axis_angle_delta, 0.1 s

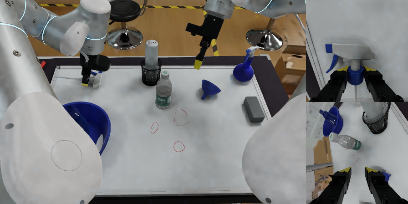R 783 -153 172, -48 30 -82, 79 -26 -56, 34. L 846 289 32, 2 26 -96, -100 1 -2, 36. Camera 69 33 813, 64 -2 -76, -2 -100 2

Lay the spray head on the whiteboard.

right position: 2.2 -4.9 -2.9; rotation: -0.46 0.38 -0.81 23.1; gripper: 3.4
left position: 0.1 0.0 -0.1; rotation: -0.78 -0.37 -0.51 0.1; gripper: 0.0
